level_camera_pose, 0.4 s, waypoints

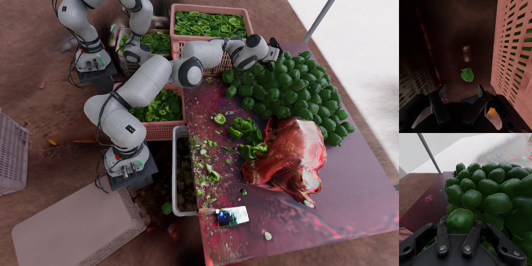R 516 764 922, 61 69 37, 38 15 -91, 61. L -367 1150 1062, -22 97 1, -1 0 -100, 89. Camera 1302, 8 88 47, 100 -9 0
R629691480561569537538515409061 L408787515478597501499500400089

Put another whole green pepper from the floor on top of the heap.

R629693481562569537539513409022 L407790513478598499500499400089
